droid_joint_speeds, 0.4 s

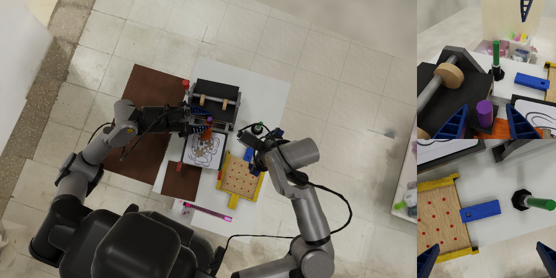R joints -81 -71 50 -92 83 -89 49, 442 -207 148, 15 22 -97, 98 -13 12, 102. L joints -31 28 -8 -109 -111 -62 -58, 470 -3 131, 44 -83 -34, -88 -47 0, 40. Camera 228 -119 1245, 16 8 -98, 41 -91 0

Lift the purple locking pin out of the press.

[-0.89, 0.25, 1.07, 0.24, -0.39, 0.00, -0.39, 0.00, -0.02, 0.00, 0.00, 0.02, 0.01, -0.01, 0.00, 1.00]
